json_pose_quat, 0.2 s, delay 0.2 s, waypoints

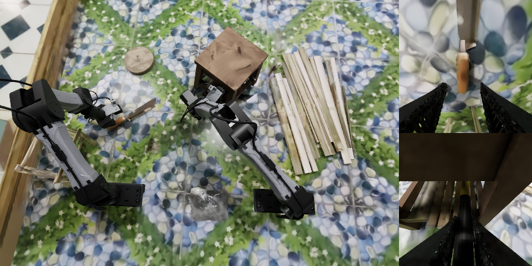R 470 -81 134, 62 -58 -53, -67 -74 3, 29. L 349 484 81, 4 -9 -100, -80 -60 2, 61. Camera 81 -17 1005, 22 3 -97, 4 -100 -2
{"right": {"position": [0.470, -0.081, 0.134], "rotation": [0.183, 0.820, -0.308, 0.446], "gripper": 0.029}, "left": {"position": [0.349, 0.484, 0.081], "rotation": [0.029, 0.892, -0.449, 0.038], "gripper": 0.061}}

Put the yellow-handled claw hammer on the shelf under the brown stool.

{"right": {"position": [0.472, -0.075, 0.126], "rotation": [0.164, 0.825, -0.316, 0.440], "gripper": 0.000}, "left": {"position": [0.348, 0.484, 0.080], "rotation": [0.030, 0.892, -0.449, 0.040]}}
